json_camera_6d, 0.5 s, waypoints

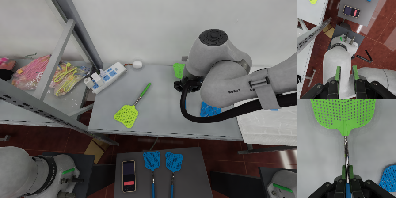R 178 -31 674, 2 39 92, 100 6 -4, 9. L -251 105 168, -6 48 88, 38 82 -42, 27. Camera 654, -3 -42 -91
{"right": {"position": [0.178, -0.031, 0.674], "rotation": [0.069, -0.920, 0.385, 0.997, 0.057, -0.043], "gripper": 0.009}, "left": {"position": [-0.251, 0.105, 0.168], "rotation": [0.924, -0.306, 0.230, 0.378, 0.823, -0.424], "gripper": 0.027}}

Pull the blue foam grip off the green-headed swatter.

{"right": {"position": [0.176, -0.052, 0.684], "rotation": [0.068, -0.910, 0.409, 0.997, 0.049, -0.055], "gripper": 0.000}, "left": {"position": [-0.154, 0.113, 0.340], "rotation": [0.996, -0.086, -0.035, 0.061, 0.888, -0.455], "gripper": 0.027}}
